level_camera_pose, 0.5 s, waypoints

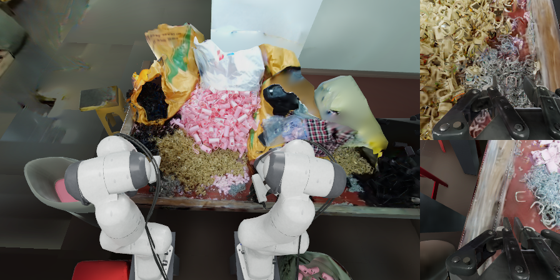R 244 1226 402, -50 86 -9, -19 0 98, 12. L -227 1194 460, 57 82 -3, -7 1 -100, 44. Camera 1241, 2 84 54, 100 -2 0
R561806350450586491481500598012 L443798365557582497493501400044

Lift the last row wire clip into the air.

R561807351450586491481500598011 L444798364558582497494500400043
